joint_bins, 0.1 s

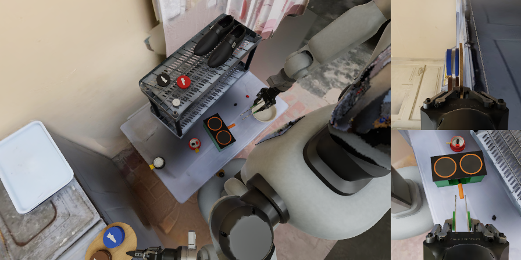R joints 63 33 -152 127 57 -15 -6, 246 -252 204, 8 30 -95, 96 -27 0, 37. L joints 141 -73 -37 -108 28 27 -64, 97 554 270, 67 74 -1, 0 -1 -100, 6. Camera 88 256 1091, 27 -21 -94, -62 -79 0

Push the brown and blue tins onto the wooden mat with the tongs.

128 128 128 128 128 128 128 87 127 128 128 129 128 128 128 0
